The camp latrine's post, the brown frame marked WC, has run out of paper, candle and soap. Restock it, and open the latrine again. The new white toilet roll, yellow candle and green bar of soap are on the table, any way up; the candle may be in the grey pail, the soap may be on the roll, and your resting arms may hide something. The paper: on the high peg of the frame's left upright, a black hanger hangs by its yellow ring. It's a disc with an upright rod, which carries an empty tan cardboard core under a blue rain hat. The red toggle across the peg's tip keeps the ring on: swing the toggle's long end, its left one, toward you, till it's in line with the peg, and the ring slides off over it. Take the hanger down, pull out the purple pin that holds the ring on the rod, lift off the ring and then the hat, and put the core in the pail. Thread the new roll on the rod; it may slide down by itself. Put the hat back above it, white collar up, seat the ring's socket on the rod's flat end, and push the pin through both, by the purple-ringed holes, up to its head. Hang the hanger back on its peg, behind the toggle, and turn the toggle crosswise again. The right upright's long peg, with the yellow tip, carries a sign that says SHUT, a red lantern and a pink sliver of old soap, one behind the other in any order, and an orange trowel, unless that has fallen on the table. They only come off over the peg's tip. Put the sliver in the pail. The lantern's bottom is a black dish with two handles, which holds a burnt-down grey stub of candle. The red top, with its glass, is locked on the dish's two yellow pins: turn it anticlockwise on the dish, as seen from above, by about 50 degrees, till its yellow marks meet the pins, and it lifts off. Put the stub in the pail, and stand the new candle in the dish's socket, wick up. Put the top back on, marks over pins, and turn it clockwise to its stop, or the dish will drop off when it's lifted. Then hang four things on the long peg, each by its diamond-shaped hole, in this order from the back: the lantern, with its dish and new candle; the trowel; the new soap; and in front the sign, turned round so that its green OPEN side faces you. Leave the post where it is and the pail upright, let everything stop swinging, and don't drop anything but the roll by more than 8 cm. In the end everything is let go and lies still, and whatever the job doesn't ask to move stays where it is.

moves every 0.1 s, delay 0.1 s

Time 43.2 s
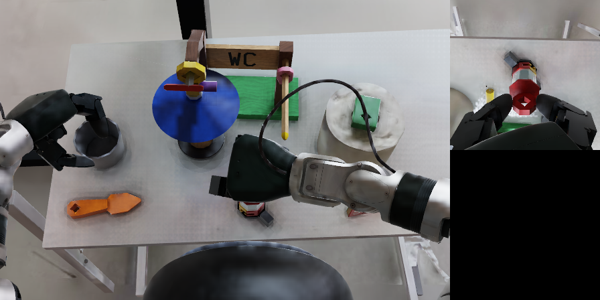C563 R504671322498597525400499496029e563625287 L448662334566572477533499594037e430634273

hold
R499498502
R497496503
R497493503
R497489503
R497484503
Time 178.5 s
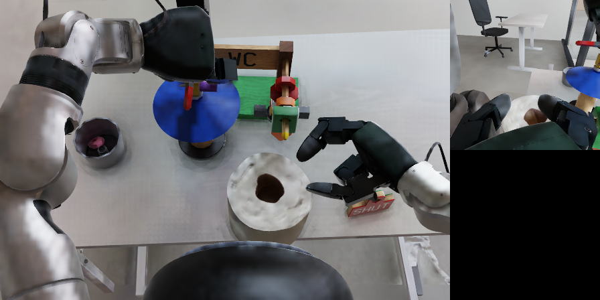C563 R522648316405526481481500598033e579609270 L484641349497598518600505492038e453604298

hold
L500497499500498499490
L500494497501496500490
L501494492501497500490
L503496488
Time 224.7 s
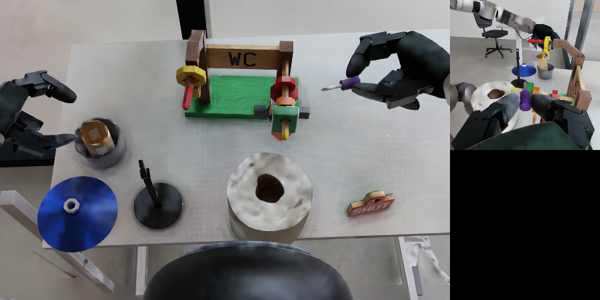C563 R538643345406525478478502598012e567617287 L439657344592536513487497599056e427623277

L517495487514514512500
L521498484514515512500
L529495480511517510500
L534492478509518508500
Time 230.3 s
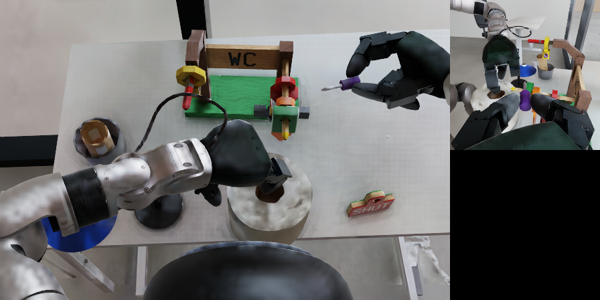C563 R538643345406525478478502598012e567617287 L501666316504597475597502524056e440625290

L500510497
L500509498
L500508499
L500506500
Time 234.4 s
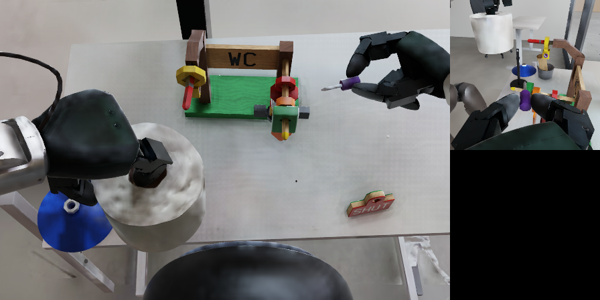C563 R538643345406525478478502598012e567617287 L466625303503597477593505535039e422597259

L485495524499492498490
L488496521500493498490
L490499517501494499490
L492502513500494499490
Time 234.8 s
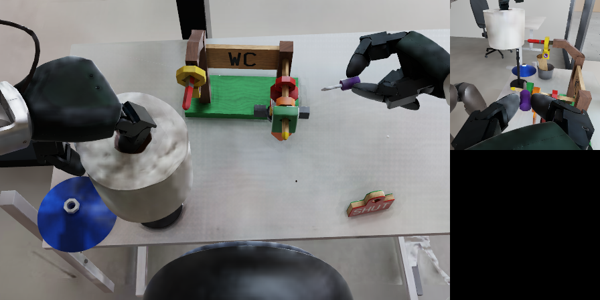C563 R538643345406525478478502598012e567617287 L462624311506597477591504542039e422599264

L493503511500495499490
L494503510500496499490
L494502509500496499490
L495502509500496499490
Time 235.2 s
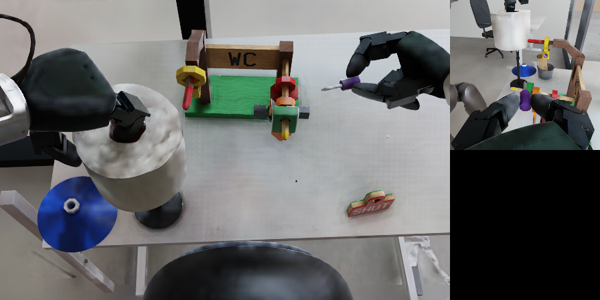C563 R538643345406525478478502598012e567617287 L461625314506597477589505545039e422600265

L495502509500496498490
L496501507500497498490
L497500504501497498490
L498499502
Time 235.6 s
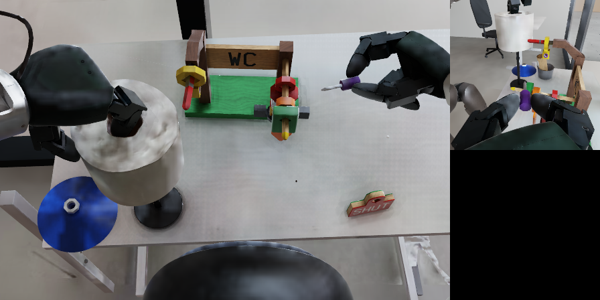C563 R538643345406525478478502598012e567617287 L460626316507597477588505547039e423600267

L499499501
L499499502
L499499502
L498498502
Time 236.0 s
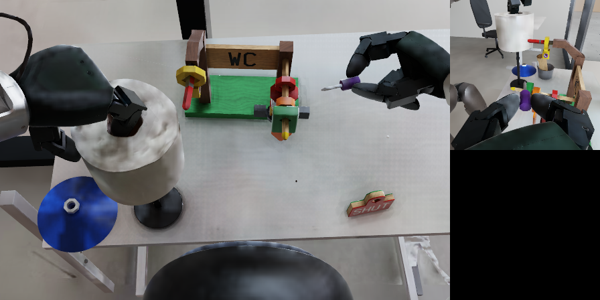C563 R538643345406525478478502598012e567617287 L460626316508597478588504547039e423600266

L499499501
hold
hold
hold
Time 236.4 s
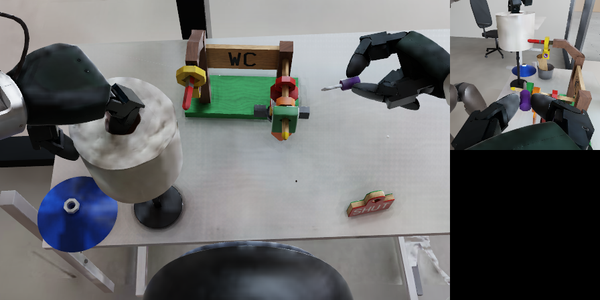C563 R538643345406525478478502598012e567617287 L459626317508597478587503548039e423601266

L500504501
L500510502500501499490
L499514502
L498516503501502500490
L499520503
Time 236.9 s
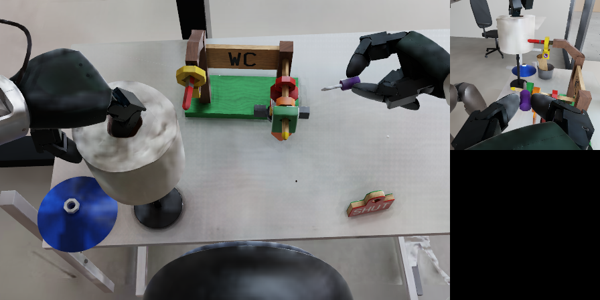C563 R538643345406525478478502598012e567617287 L459629317510597478588502548039e422601266

L500524502
L500526501
L500524501
L500521501
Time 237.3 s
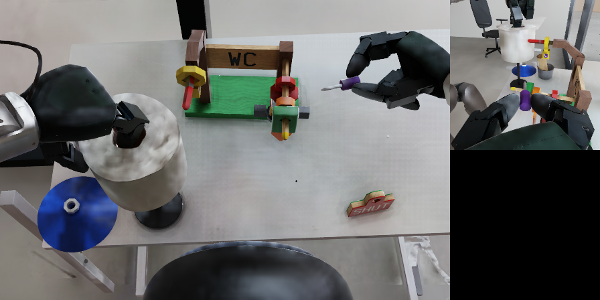C563 R538643345406525478478502598012e567617287 L459637318511597478588501548039e422603267

L500515500
L500513500
L501512500
L501511500
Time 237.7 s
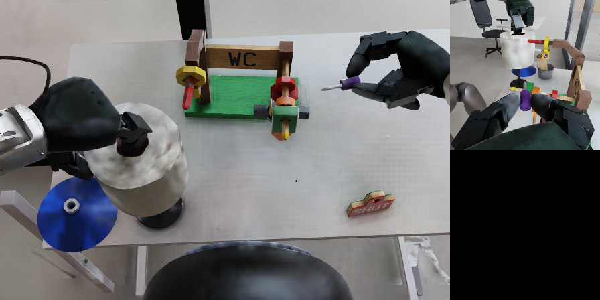C563 R538643345406525478478502598012e567617287 L459642318511597478588501548039e422605267

L500510500
L500509500
L500510499
L501509500
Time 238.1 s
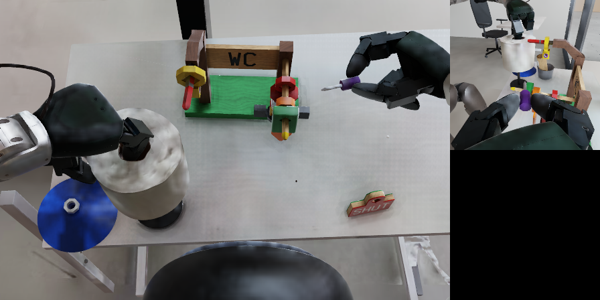C563 R538643345406525478478502598012e567617287 L459645318511597478588501548039e422606267

L501506499
L501502500
hold
hold
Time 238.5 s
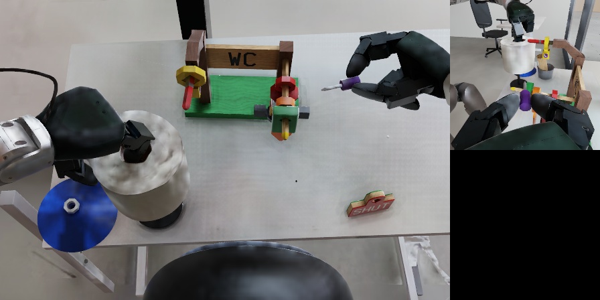C563 R538643345406525478478502598012e567617287 L459647318511597479588501548039e422606268

hold
L500501499500501500514
L500501499500501500514
L500500500500501500511
L500500500500500500507
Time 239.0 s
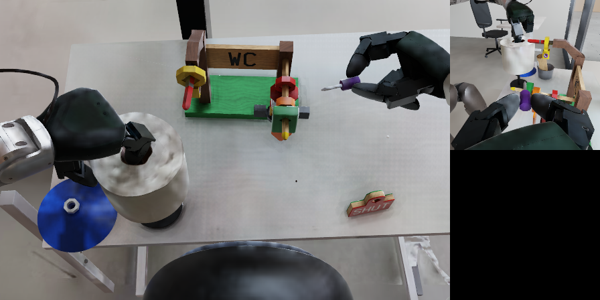C563 R538643345406525478478502598012e567617287 L459647318510597478588501547040e422606268

L500500500500500500506
L499500500500499500505
L499500500500500500505
L500500500500500500505
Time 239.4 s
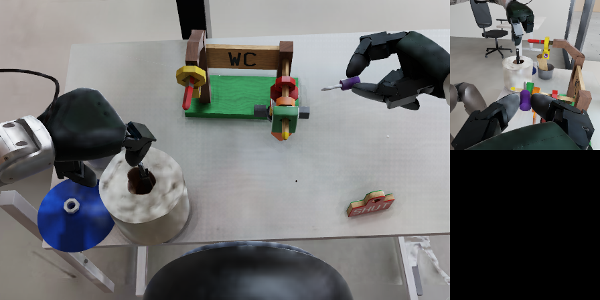C563 R538643345406525478478502598012e567617287 L459647318510597479588501547042e422606268

L500500500500500500505
hold
hold
L501491501
L502482501
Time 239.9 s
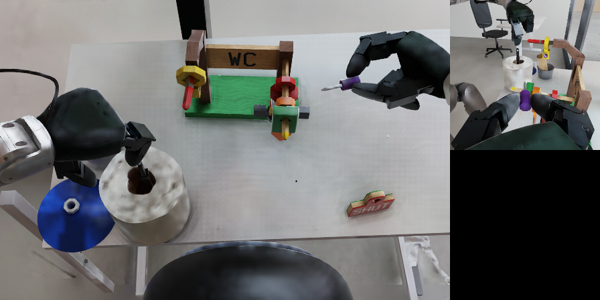C563 R538643345406525478478502598012e567617287 L459647318510597479588501547042e422606267

L500476500499497498500
L497476499497493496500
L489490500495488492500
L483503503494484490500
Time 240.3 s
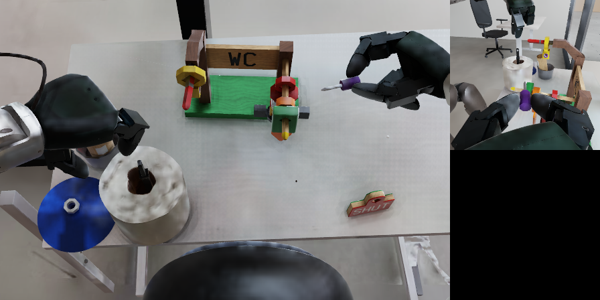C563 R538643345406525478478502598012e567617287 L458640318512597478586501551042e422604266

L475517504494481489500
L471523505493480490500
L469526504494479490500
L470526505494479490500
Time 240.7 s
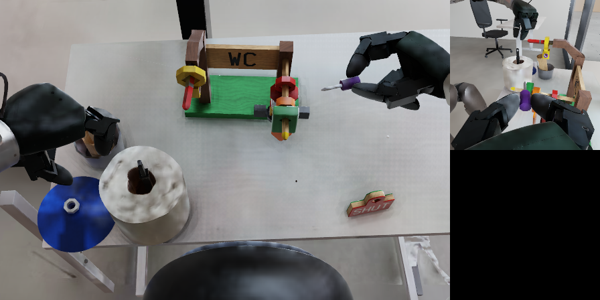C563 R538643345406525478478502598012e567617287 L449646319528593475572497569042e421605264

L472527503494480489500
L472526504495480489500
L471526502495479490496
L471525502494479490500
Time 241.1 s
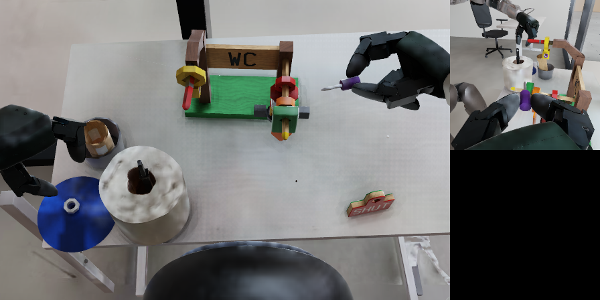C563 R538643345406525478478502598012e567617287 L440656320545586477553495585042e421609265

L470526502494479491500
L470527501494479491500
L470527499495478491500
L473524499495479492500
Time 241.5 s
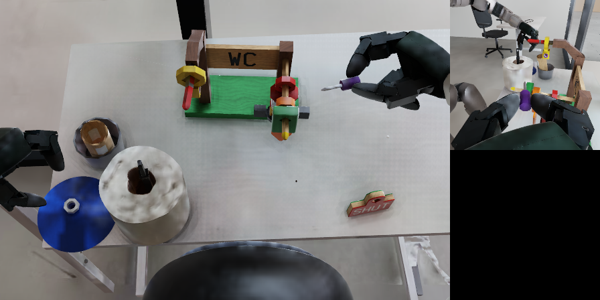C563 R538643345406525478478502598012e567617287 L431666321559579483530498595042e421615266

L481515499497485495500
L490514499497488496500
L497516497497490496500
L500518497497490495500
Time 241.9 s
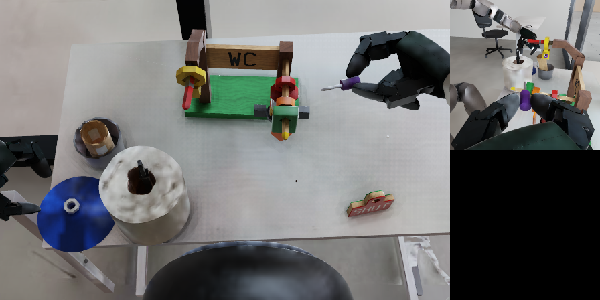C563 R538643345406525478478502598012e567617287 L426672321567574491513500599042e422620267

L499511498497494497500
L502508498498497499500
L502507497
L504508497
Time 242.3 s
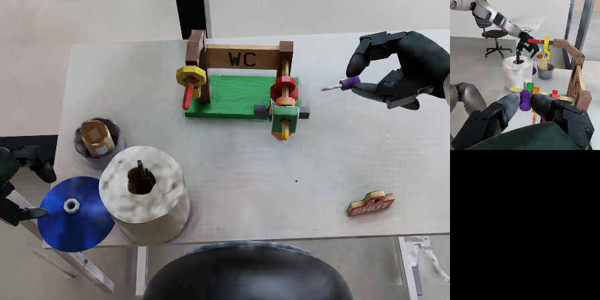C563 R538643345406525478478502598012e567617287 L427676321570571494507501600042e423622267

L503509496
L503509496
L504510495
L503508495
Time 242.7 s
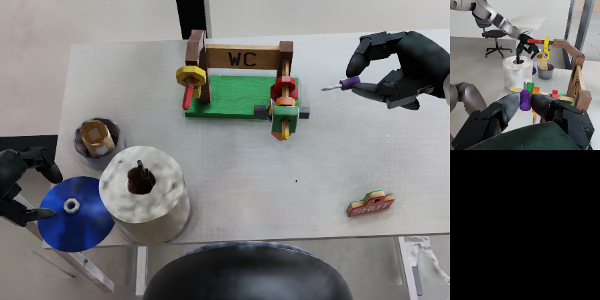C563 R538643345406525478478502598012e567617287 L429678321571571496506500600042e423623267

L501506495
L499504496
L498504496
L498504496
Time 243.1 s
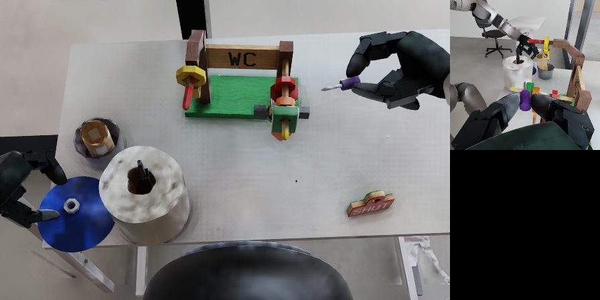C563 R538643345406525478478502598012e567617287 L430678321571571495506501600042e423623267

L498504496
L498503497
L498502498
hold
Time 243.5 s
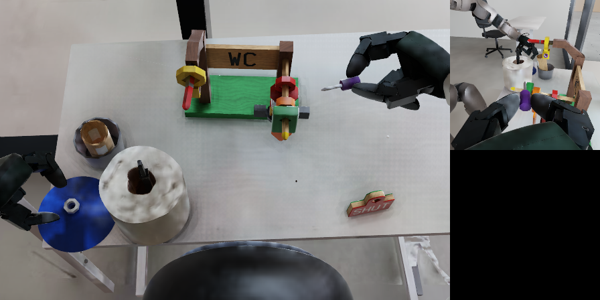C563 R538643345406525478478502598012e567617287 L430679320570571494506502600042e423623267

hold
hold
hold
L504503498
L507506497
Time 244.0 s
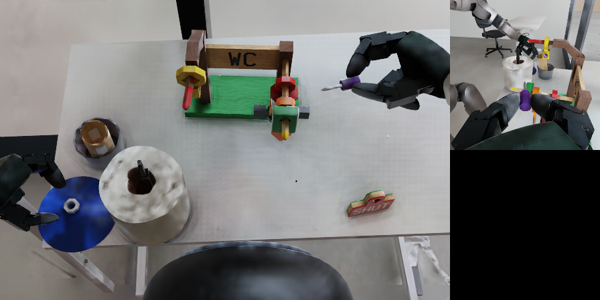C563 R538643345406525478478502598012e567617287 L430680320570571494506502600042e423623267

L508507497
L507506499
L506506500
L506506500
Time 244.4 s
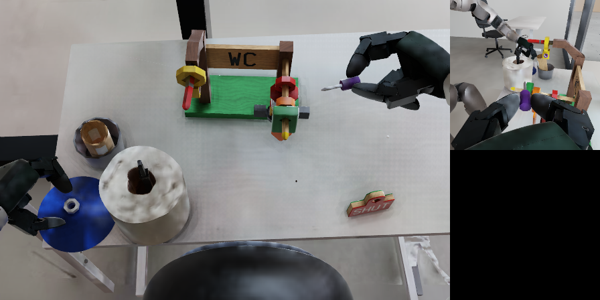C563 R538643345406525478478502598012e567617287 L432682319570571494506502600042e423624266

L505505500
L504504501
L504503502
L502502501
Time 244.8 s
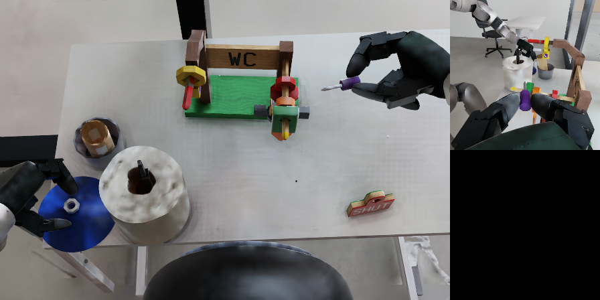C563 R538643345406525478478502598012e567617287 L434684319570571494506502600042e423625267

hold
hold
hold
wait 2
L501500501501500500460
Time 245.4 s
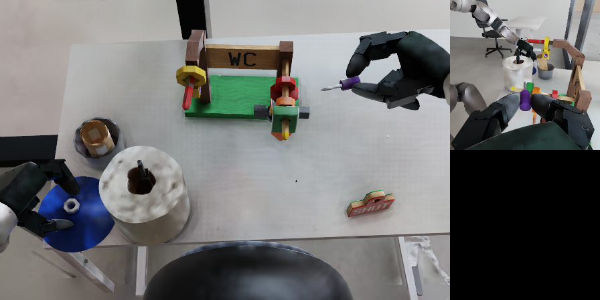C563 R538643345406525478478502598012e567617287 L434684319570571494506502600042e423625267

L501500501501500500460
L500500501500500500473
L500500500500500500483
L500500500500500500483
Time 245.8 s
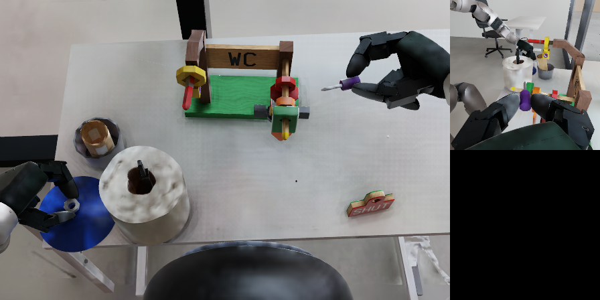C563 R538643345406525478478502598012e567617287 L434684319570571494506502600021e423625267

L500500500500500500483
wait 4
L496498498
L492496497
L491489496
L491482496
L495476497500500499490
L498474497500501498490
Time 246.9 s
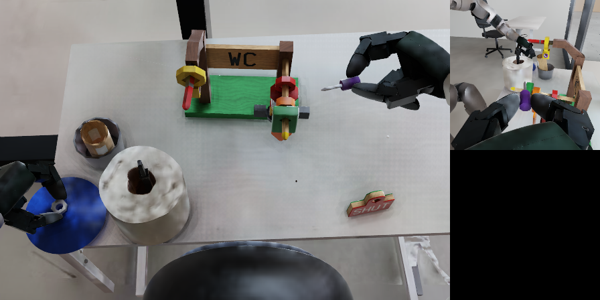C563 R538643345406525478478502598012e567617287 L430680318568573494507503600021e422622265

L496470498500507498490
L492465499501511498490
L492457504502513498490
L493451507502512499490
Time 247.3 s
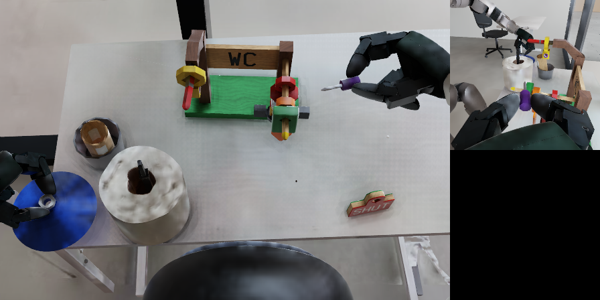C563 R538643345406525478478502598012e567617287 L428670316568572486517504599021e421616264

L501450510502511499490
L506453509501509499490
L515454509501508498490
L522454508501507497490
